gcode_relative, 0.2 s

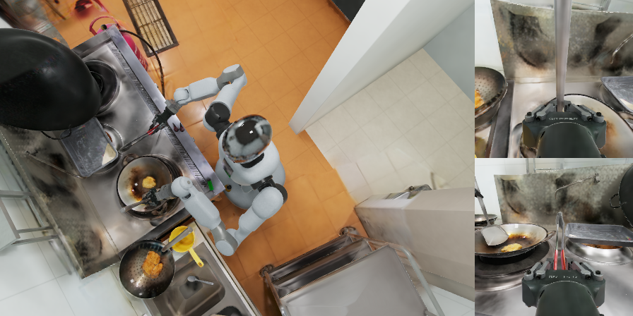R 332 -503 308, 95 15 -27, 16 -99 1, 25. L 549 -142 429, 80 -28 -53, -24 -96 15, 14. Camera 146 160 1754, -11 -16 -98, -82 57 0

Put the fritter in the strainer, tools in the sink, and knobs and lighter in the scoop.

T1 G91 G1 X18.2 Y11.3 Z17.5 A-2.0 B-9.2 C5.5 S0.0
T2 G91 G1 X-0.9 Y-1.1 Z-0.6 A-0.1 B0.2 C-0.1 S0.0
